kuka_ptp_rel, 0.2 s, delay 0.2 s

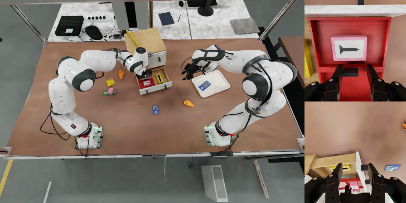R joints 35 -3 -12 -143 47 141 72, 423 -259 159, -4 50 -87, -100 -7 0, 54. L joints -40 26 -7 -110 4 135 115, 438 74 103, 0 0 -100, -27 96 0, 46. Camera -274 -8 1192, 41 1 -91, -1 -100 -2

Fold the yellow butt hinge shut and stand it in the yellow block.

R: GRIP(54.5)
L: PTP_REL {A1 1.44, A2 -2.86, A3 0.47, A4 -5.41, A5 0.98, A6 3.18, A7 -0.47}
L: GRIP(87.4)
